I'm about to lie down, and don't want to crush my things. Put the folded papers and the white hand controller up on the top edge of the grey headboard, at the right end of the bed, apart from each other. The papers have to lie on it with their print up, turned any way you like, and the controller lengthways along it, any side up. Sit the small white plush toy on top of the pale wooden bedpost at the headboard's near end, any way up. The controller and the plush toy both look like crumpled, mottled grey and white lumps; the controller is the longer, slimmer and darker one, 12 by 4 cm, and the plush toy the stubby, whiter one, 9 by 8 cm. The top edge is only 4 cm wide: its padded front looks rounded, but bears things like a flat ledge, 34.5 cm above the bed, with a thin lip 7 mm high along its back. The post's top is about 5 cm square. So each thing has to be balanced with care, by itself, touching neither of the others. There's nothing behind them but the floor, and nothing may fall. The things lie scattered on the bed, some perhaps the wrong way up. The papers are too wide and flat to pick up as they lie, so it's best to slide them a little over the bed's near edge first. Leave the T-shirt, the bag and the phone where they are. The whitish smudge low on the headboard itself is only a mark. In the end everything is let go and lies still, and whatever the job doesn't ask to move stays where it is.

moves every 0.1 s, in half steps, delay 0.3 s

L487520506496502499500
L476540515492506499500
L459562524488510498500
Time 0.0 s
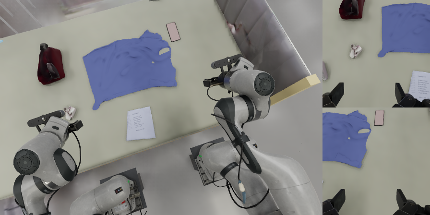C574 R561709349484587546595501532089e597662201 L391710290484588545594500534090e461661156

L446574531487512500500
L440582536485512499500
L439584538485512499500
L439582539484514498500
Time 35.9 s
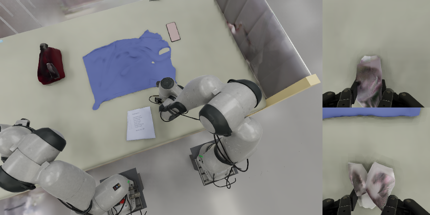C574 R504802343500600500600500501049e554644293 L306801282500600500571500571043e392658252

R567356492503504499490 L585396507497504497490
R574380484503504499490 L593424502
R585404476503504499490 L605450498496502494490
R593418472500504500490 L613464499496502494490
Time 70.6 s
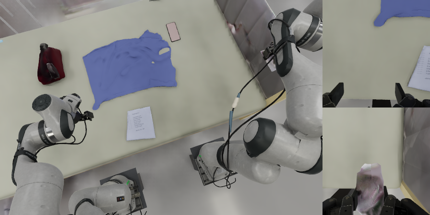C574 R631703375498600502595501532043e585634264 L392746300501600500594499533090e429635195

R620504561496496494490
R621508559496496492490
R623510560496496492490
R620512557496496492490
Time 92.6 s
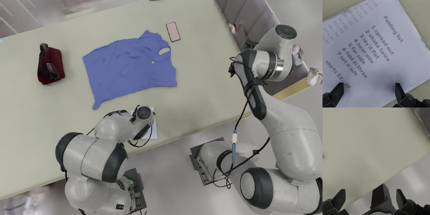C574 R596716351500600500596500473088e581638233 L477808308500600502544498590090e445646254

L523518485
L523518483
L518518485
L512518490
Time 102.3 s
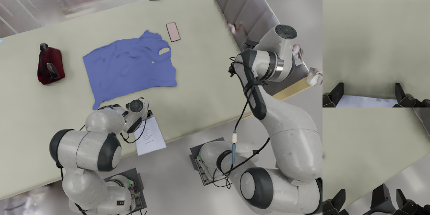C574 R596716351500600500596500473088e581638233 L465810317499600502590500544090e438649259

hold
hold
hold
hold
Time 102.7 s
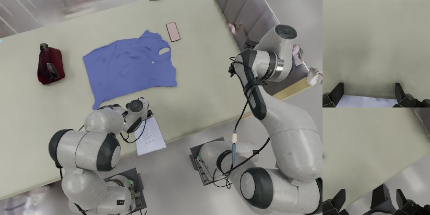C574 R596716351500600500596500473088e581638233 L466810317499600503590499544090e438649259

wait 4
R479508494503492499500 L505500498498498499500
R457518489505484498500 L510500491498496499500
R432528482507474498500 L514498486496496499500
R415536475510468497500 L518498481496494501500
R410540473511466498494 L517498476494494500500
R408542471512466496494 L517498472494494500500
R411542470514464497493 L510498474494494500500
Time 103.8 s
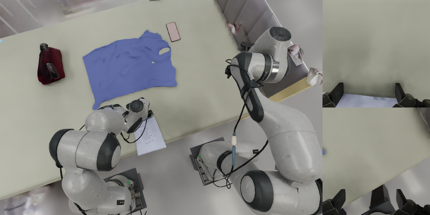C574 R591718350500600500598500480088e581639231 L467810317500600503589499545090e438649259

R411542470514464497500 L504498476493496502500
R413542470514464497500 L496474482495496502500
R413542470513464498500 L493448485495496502500
R417540472511466498500 L481420487495498502500
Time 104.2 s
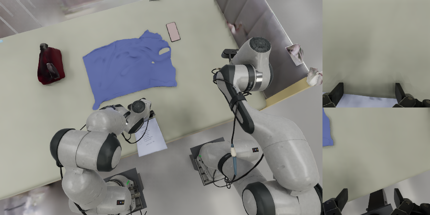C574 R577723347501600505600499496081e583641225 L470810316501600502589498546090e438649259

R422536474511468498500 L468398488494500504500
R439530480510474497500 L461402486496504505500
R435530480510474497493 L441406474496506505500
R429534478510470497493 L428416463496506505500
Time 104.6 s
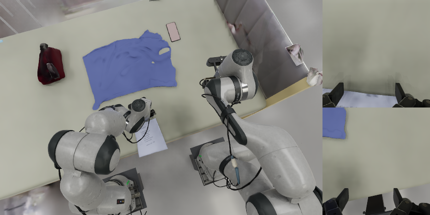C574 R564728343501600510599498513080e587644220 L471806317502600501587498549090e438647256

R419538477511468498493 L416424457494508504500
R413540475511466498500 L409430452495508502500
R414540473511464498500 L409432452497508503500
R414540473511464498500 L412434451497508503500
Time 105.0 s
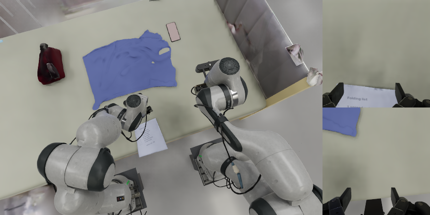C574 R554732341501599513597496526073e589646218 L465794318501600502588498548090e436641246

R414540473511464498495 L414434450497508503500
R413540475511464498495 L415434452495508502500
R413542475510464495494 L415434452496508501500
R413544477510464495500 L416434455496508499500
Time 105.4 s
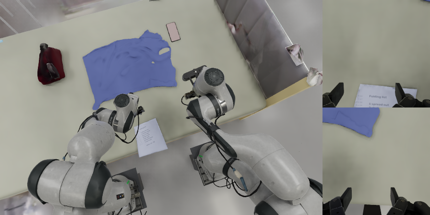C574 R541738337499598518591493541070e593646219 L453786316500600502589499546090e436637235

R411546476508464496500 L418436455496510499500
R410548478508464496500 L421436454496510499500
R409548475508464496495 L423436453497508497500
R409548475508464495495 L427438454497508497500
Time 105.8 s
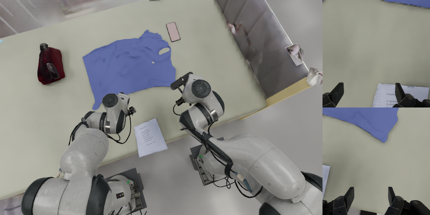C574 R529742333497597524582489555063e595645222 L440779313499600501590500544090e437634225

R410550472509462493495 L430438453498508495500
R411550470511462493500 L432438454498508495500
R415552465514460492500 L434440454498508495500
R420554462516460491500 L433440456498510495500
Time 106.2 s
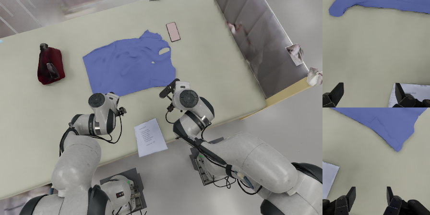C574 R516747330494596528572485568058e593642227 L427771311498600501591501542090e437633216

R427556456521460489495 L435440457498510495500
R431556449523462489495 L432440458497510497500
R436558441528464489495 L432438460497510497500
R446558438530464488500 L430438464495512496500
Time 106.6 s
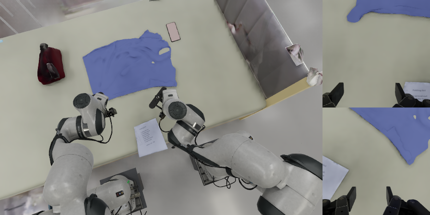C574 R504753325491594533558478579056e588639232 L416763308498600501592501540090e438633209

R461556432534466489500 L432438465495512496500
R471554428538468488500 L431438466495512496500
R485550424542470490500 L437442468495510496500
R498544425546472491500 L441446470496510494500
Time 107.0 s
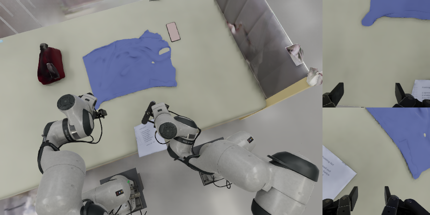C574 R494760316489589544541464584051e581639231 L404756305498600502592501538090e439634203

R511536429550476493500 L465460474496510494500
R518528434553476494500e534576385 L487474478496510494500
R518522439555476495500e547578394 L503484480496508494500
R518520439556478493500 L511490483496508494500
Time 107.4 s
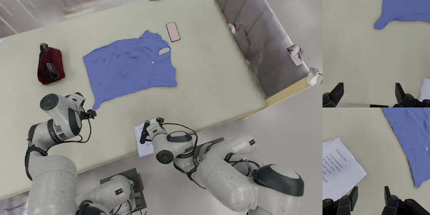C574 R490769302487582556526448582051e576643222 L393749302498600501593502537090e438634201

R514518433556478493500 L511490483496508494500
R507518428555476495500 L511490483498508495500
R498516423555474496500 L509490486498506495500
R495518420553474496500 L510492491
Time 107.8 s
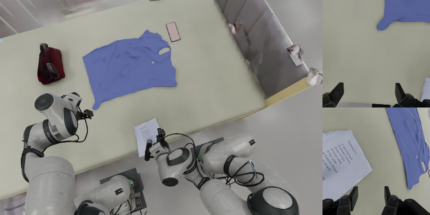C574 R494776290483568572514430570051e581652208 L391748302498600501593501536090e438634201

R494520417551476495500 L510494497
R495522413551476495500 L508498501
R495532415548478496500 L509502503
R494540417548480498500 L507504505
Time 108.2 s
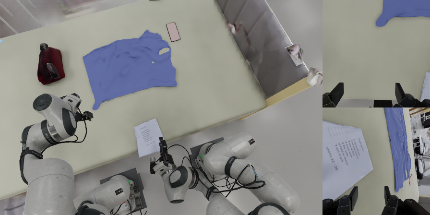C574 R496780279477549584503414551051e587661200 L391746300499600499594501533090e439634199

R493556431546486502500 L507504505
R491568443545488506500 L503504503
R485554465534492506500
R482556479529496508500
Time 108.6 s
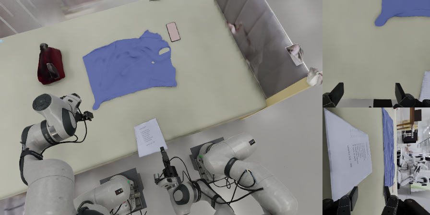C574 R498785266468530590494405530051e591671193 L392746300500600500595500532090e439634199

R482554485524498509500
R487554483520500509500
R489548483516498508500
R491542484514498509500
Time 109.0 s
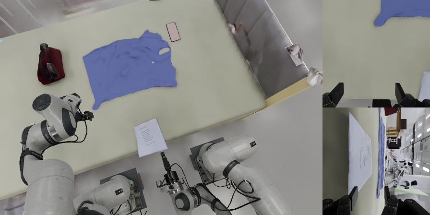C574 R499793262464515592494401514051e591685185 L392746300500600500594500533090e439634199

R493536485510498508500
R495532483508500507500
R497530484508500507500
R497528484508500507500
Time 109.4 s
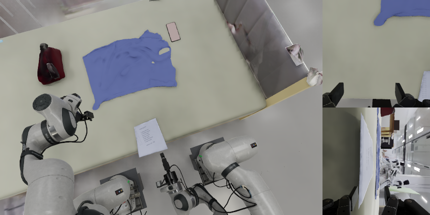C574 R498799261463507593496400506051e590696181 L392746300501600499594500533090e439634199

R499528485506500506500
R498528487506500506500
R498524487504500506500
R498518487502500505500
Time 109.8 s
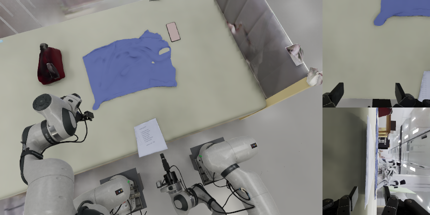C574 R498802260463503593498400502051e589702180 L392746300501600499594500533090e439634199

R498512487
R500510487
R500508487
R502508488
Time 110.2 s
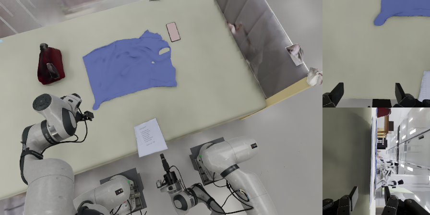C574 R497805260463500593499400500051e589706180 L392746300501600499594500533090e439634199

R502508490
R500506494
R499502497
hold
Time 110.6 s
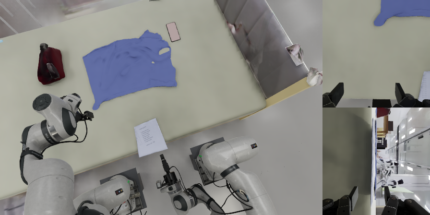C574 R497805259463500593500400500051e589706180 L392746300501600500594500533090e439634199

hold
hold
hold
hold
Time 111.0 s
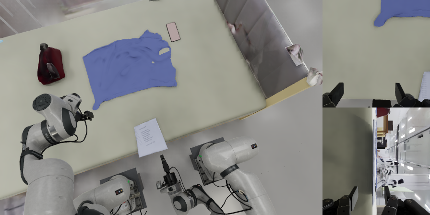C574 R497806259463500593501400500051e588707179 L392746300500600500594500533090e439634199

R495500519
R488500538
R483500553
R480502561
R478502556
R480500542
R480500531
R483498524
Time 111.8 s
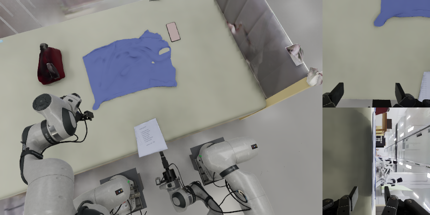C574 R496806265465498594501400499051e586709179 L392746300500600500594500533090e438634199

R482498521
R481498523
R481498523
R483498524
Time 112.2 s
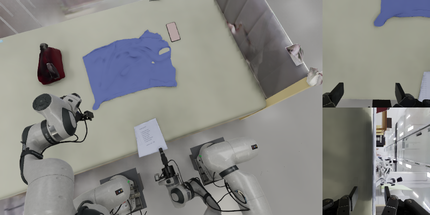C574 R495806270465498594501400498051e585712179 L392746300500600500594500533090e438634199

R484496522
R484496515
R486496510499494497500
R485496505499494497460
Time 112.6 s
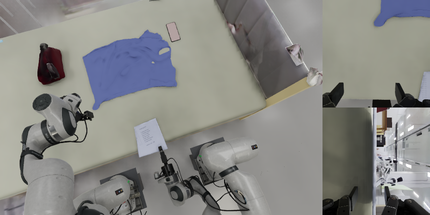C574 R494807273465498594501400499051e585713179 L392746300500600500594500533090e438634199

R486496503497494497460
R489498502496494499460
R489498502496496499463
R490496503498496499473
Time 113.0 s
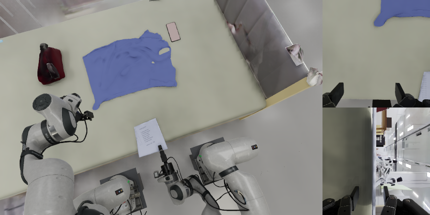C574 R494806274465498594502400498042e584714179 L392746300500600500594500533090e438634199

R495496502498498499483
R498502499498498499491
R501502498498500499491
R503502497498500499491
